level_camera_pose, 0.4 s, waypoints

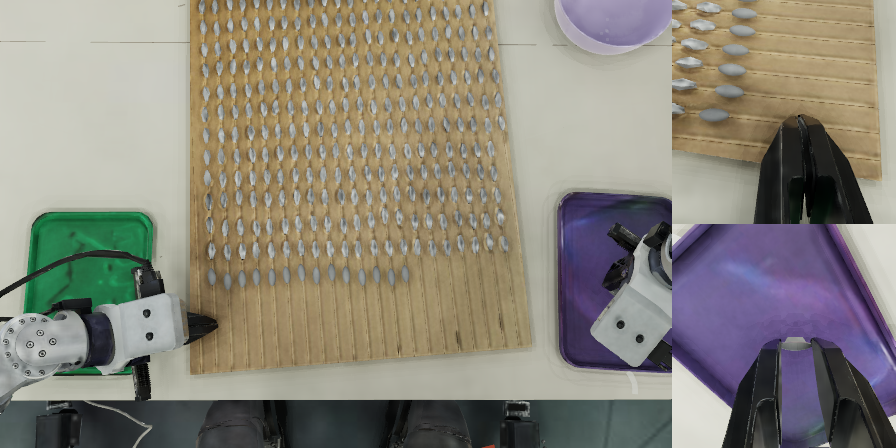R 298 683 88, -5 100 -8, -79 1 62, 18. L -123 705 52, 76 64 15, 17 2 -98, 0. Camera 721, 1 98 22, 100 -1 0
R575671272495600492421501562018 L469676263576564515517502402000

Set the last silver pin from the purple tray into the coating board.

R557669273502600503439499579011 L468678262574566513518500402000
